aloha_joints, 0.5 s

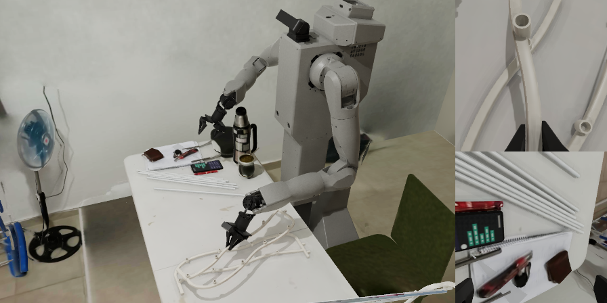R joints 1 -58 30 129 42 -47 55, 433 -246 244, 54 1 -84, 84 -1 54, 89. L joints -8 12 3 -95 36 42 -32, 546 367 72, 59 26 -76, 40 -92 1, 12. Camera 1002 1540 1421, -29 -77 -56, -93 36 0
[-0.135, 0.212, 0.050, -1.652, 0.633, 0.737, -0.554, 0.13, 0.022, -1.013, 0.526, 2.252, 0.731, -0.825, 0.963, 0.99]

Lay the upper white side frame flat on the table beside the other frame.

[-0.157, 0.258, -0.095, -1.700, 0.656, 0.729, -0.557, 0.00, 0.022, -1.013, 0.526, 2.252, 0.731, -0.825, 0.963, 0.99]
